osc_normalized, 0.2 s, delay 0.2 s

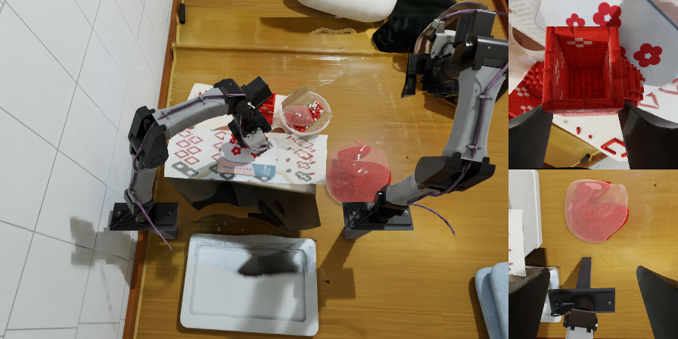R 271 -445 304, 46 1 -89, -1 -100 -2, 87. L 269 36 113, -2 -26 -97, -47 85 -22, 63. Camera -240 6 991, 38 2 -92, 0 -100 -2

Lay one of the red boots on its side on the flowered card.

[0.000, 0.000, 0.000, 0.000, 0.000, 0.000, -1.00, -0.113, -0.068, -0.015, 0.115, -0.138, -0.121, -0.03]
